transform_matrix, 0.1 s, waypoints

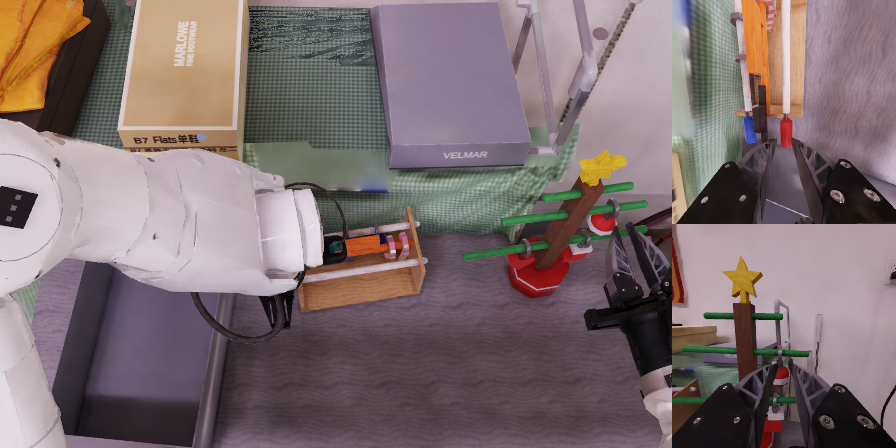R 395 -330 81, 98 18 -1, 18 -98 0, 20. L 375 85 4, 21 4 -98, -96 -17 -22, 25. Camera 24 3 876, 44 0 -90, 1 -100 0
right matrix: 0.008 0.175 0.985 0.395 -0.003 -0.985 0.175 -0.330 1.000 -0.004 -0.007 0.081; gripper: 0.020
left matrix: 0.171 -0.962 0.215 0.375 -0.985 -0.166 0.043 0.085 -0.006 -0.219 -0.976 0.004; gripper: 0.025

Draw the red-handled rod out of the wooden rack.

right matrix: 0.008 0.176 0.984 0.395 -0.004 -0.984 0.176 -0.329 1.000 -0.005 -0.007 0.081
left matrix: 0.167 -0.963 0.212 0.377 -0.986 -0.162 0.043 0.086 -0.007 -0.216 -0.976 -0.012; gripper: 0.024
